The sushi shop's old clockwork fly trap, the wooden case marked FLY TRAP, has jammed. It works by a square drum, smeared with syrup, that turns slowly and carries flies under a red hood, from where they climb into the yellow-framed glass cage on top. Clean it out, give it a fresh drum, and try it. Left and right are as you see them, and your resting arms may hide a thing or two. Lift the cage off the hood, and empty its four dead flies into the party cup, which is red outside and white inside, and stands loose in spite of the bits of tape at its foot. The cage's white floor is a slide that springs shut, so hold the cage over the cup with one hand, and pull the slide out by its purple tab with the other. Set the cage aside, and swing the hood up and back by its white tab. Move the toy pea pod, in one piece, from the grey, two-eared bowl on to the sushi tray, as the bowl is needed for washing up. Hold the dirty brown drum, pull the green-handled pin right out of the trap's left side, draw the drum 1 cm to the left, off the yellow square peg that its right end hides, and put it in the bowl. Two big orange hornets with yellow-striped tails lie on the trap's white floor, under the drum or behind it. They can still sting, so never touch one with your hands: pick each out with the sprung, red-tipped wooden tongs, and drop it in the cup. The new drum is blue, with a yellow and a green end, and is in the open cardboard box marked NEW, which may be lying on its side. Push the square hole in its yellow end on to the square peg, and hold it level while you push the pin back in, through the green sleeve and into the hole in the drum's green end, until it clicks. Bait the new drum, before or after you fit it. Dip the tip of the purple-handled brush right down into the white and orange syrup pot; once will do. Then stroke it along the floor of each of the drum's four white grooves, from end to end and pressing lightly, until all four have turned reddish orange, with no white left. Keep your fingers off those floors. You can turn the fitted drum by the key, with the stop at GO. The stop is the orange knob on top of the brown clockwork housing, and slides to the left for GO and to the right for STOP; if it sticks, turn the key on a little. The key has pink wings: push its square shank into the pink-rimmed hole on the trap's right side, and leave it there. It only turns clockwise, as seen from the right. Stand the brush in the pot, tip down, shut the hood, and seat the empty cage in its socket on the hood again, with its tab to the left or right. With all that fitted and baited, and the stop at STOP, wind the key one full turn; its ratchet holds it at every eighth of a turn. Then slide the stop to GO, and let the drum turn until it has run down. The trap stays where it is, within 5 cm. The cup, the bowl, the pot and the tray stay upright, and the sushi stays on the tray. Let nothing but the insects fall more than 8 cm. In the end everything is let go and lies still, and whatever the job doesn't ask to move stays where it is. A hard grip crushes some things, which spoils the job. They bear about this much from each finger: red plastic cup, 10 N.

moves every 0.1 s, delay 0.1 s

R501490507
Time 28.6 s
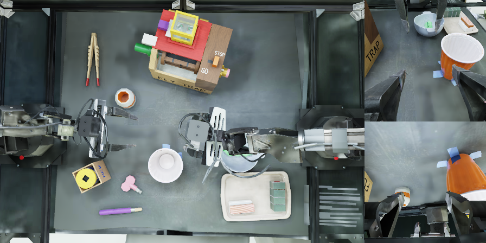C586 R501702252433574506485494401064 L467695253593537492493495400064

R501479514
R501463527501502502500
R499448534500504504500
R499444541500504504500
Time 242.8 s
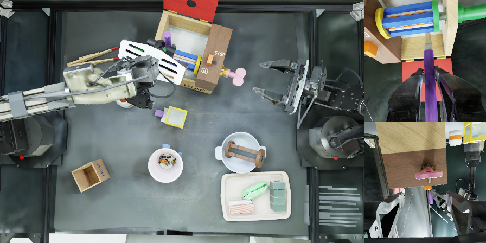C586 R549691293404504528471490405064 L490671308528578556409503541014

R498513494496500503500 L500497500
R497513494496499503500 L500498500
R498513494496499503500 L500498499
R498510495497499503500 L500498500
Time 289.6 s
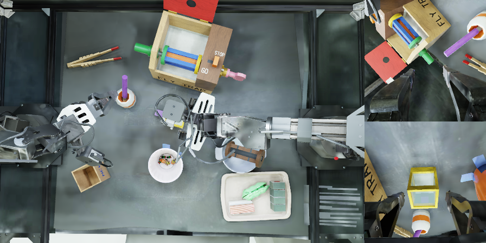C586 R499711264459591511470498405064 L456670277559561553437576482039

L506476517494495478500
L506476518494495478500
L507475519494495478500
L507475520494494479500
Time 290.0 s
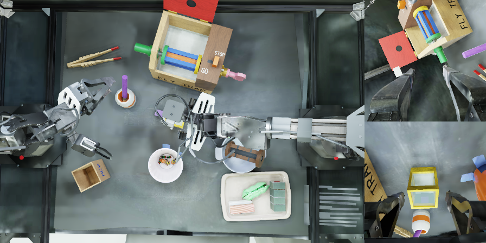C586 R499711264459591511470498405064 L457663282569550553457586474039

L507475521494495479500
L507476522494495479500
L507476524494495479500
L508476525494496479500
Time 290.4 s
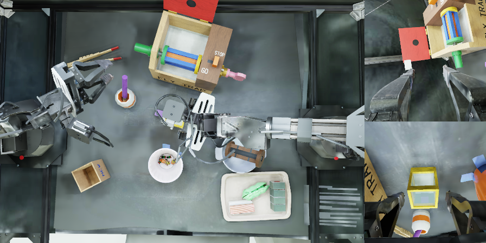C586 R499711264459591511470498405064 L459654289576535554483592464039

L508476526493498479500
L509479529492499480500
L509479530491499480500
L510481531490501481500
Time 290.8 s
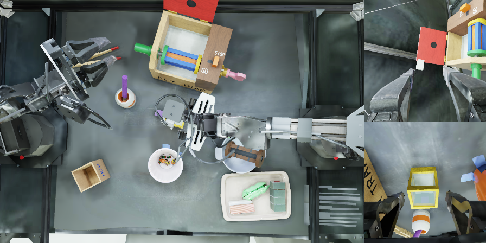C586 R499711264459591511470498405064 L462647300582519555512587452039

L511480533490503482500
L510483534488505483500
L510484535485505481500
L509488534483507483500
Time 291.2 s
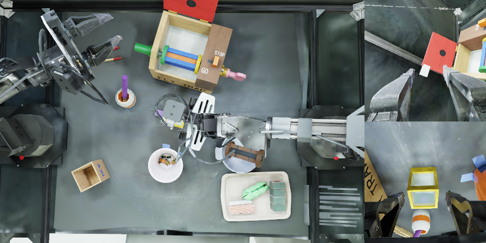C586 R499711264459591511470498405064 L465643309586512549523577441039

L509491532483509486500
L508495530484510489500
L508497529484510490500
L508500528484511492500
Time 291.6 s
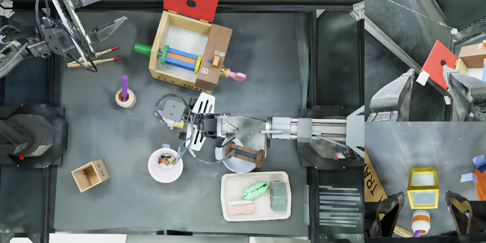C586 R499711264459591511470498405064 L468643319592508539528557423039

L507501527483512492500
L506503526483513493500
L505504524484513494500
L505505523484513495500
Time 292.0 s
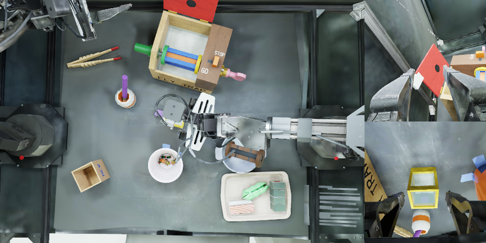C586 R499711264459591511470498405064 L470646327597507523520535408039

L505505523484514495500
L504506523484514495500
L503508522485514496500
L503508522486515496500
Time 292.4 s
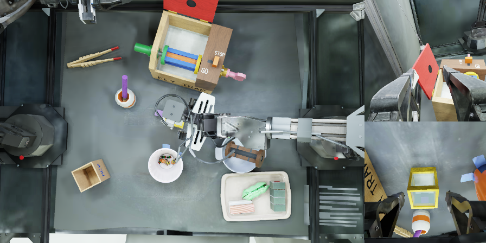C586 R499711264459591511470498405064 L473651334600506505505513401039

L503509521487516497500
L502510521488517497500
L502512520488517498500
L501512518491516498500
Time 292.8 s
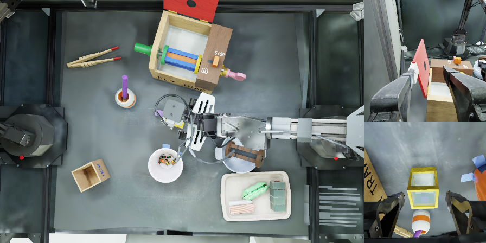C586 R499711264459591511470498405064 L474657340599503485485493401039

L501509515494514499500
L500506513496511499500
L500502510498508498500
L499499509499506498500
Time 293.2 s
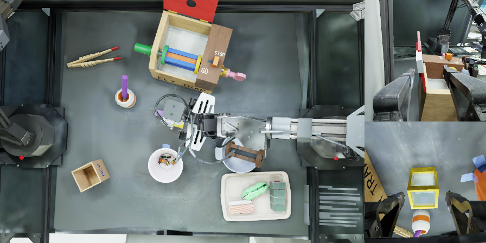C586 R499711264459591511470498405064 L475663345595501469470482407039

L498498508499505498500
L498498507500504498500
L498497507500504498500
L498496507500504498500
